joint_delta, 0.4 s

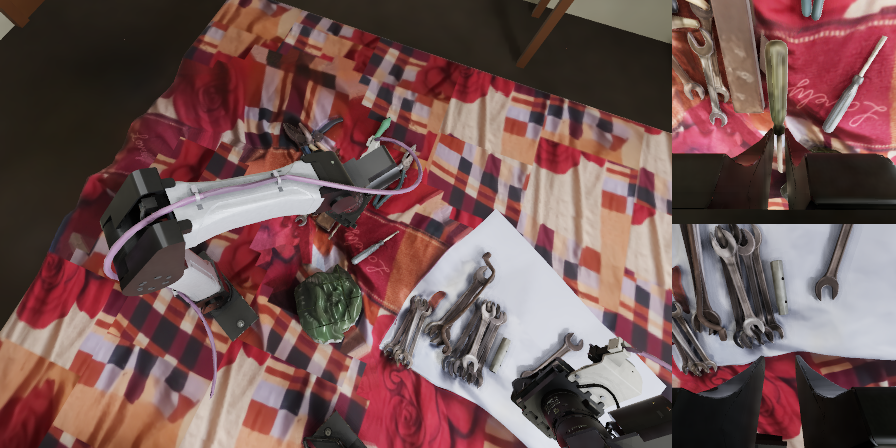R joints -16 86 72 -50 -10 -18, 323 -305 157, 46 5 -89, 8 -100 -1, 28. L joints -16 96 69 -46 -9 -25, 327 154 98, 33 8 -94, 20 -98 -2, 10. Camera 155 4 756, 21 22 -95, 73 -68 0

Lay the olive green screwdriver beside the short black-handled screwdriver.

R500500500500500500501 L340632616562493527490
